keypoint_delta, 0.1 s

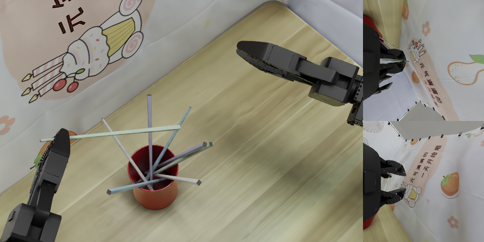R 92 629 450, -93 -8 37, 10 89 44, 43. L -172 667 324, 20 -1 98, 48 -87 -10, 3. Camera 949, 0 89 47, 100 0 0

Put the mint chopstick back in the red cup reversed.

R478501484502490501500500502 L512510490475485503484479503
